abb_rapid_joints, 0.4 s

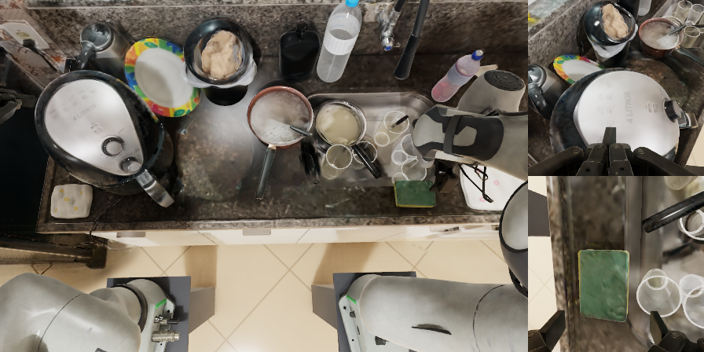R joints -12 1 -12 -151 -11 140 -105, 328 -478 96, -22 -2 -98, 98 0 -22, 88. L joints -25 -47 50 -140 2 117 72, 410 436 391, 33 -47 -82, -82 -58 0, 1. Camera 71 -21 974, 29 -1 -96, -2 -100 0
T_ROB_R: MoveAbsJ [-12.2,0.6,-12.0,-151.3,-11.1,140.4,-105.1], vmax, fine, tool0;
T_ROB_R: g_MoveTo 87.8;
T_ROB_L: MoveAbsJ [-25.0,-47.2,50.1,-140.2,2.0,117.4,71.9], vmax, fine, tool0;
T_ROB_L: g_MoveTo 0.6;

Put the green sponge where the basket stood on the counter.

T_ROB_R: MoveAbsJ [-13.5,4.5,-12.9,-153.0,-9.6,144.4,-107.1], vmax, fine, tool0;
T_ROB_R: g_MoveTo 87.5;
T_ROB_L: g_MoveTo 0.0;
